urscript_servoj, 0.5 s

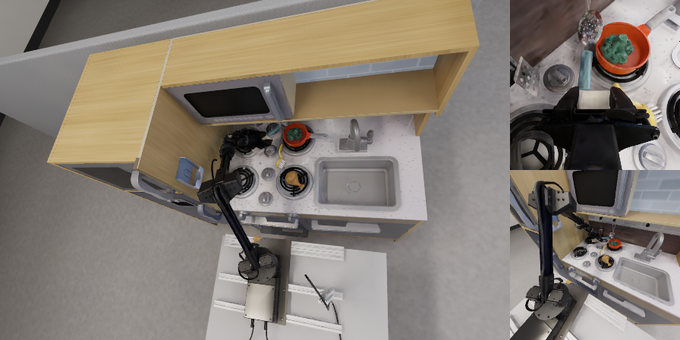R joints 20 37 -3 -50 55 -83, 439 36 65, 38 -56 -74, -77 -63 9, 37. Camera -6 -250 922, 33 33 -88, 10 -94 -31
servoj([0.3415, 0.6447, -0.0554, -0.8702, 0.9667, -1.4546])
rq_move(86)

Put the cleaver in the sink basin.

servoj([0.1533, 0.4310, 0.1668, -0.8183, 0.9046, -1.4949])
rq_move(255)
